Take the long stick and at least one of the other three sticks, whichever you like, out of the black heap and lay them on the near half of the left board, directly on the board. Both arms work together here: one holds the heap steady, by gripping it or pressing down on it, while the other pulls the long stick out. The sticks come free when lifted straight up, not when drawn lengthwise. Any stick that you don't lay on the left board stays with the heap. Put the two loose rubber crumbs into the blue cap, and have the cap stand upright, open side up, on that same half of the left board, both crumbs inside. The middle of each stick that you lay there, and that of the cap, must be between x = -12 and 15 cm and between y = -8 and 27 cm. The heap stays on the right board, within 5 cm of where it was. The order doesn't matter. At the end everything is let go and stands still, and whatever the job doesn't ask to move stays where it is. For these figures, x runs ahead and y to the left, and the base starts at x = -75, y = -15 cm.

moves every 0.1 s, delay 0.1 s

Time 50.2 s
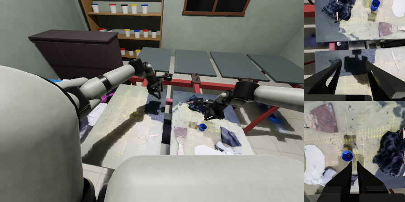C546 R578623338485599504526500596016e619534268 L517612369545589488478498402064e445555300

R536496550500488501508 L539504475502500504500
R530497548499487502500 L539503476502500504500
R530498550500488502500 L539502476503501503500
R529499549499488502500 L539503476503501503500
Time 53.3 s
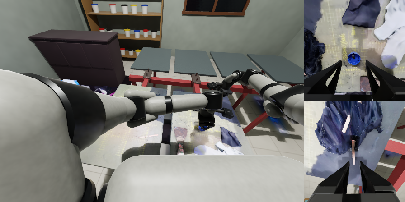C546 R608630380481598498490500599026e596554298 L574631330524597495478501403064e486566304

R496519497 L503517498
R497511497499499500473 L504506498500501499469
R499504497499499500473 L504500498500501499469
R500500499500499500488 L504497499500501499482
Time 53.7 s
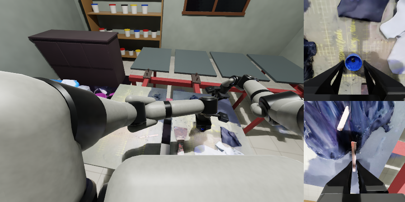C546 R608637379480598498490500599009e593559299 L573637330524597495478500402045e486569302

R501499500500500500494 L503497499500501499494
R501498500500500500494 L502498499500501499494
R501499500499500500494 L502498500500501499494
R501492500 L503488499500501499504
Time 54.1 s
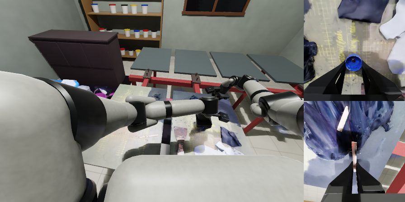C546 R608637379480598497489500599006e593558299 L574637330524597495477500403039e486569302

R499485500e503472504 L502478500
R502476501e501461506 L501472499
R510467504502503499494 L500470500
R508465506503502499494 L499482499
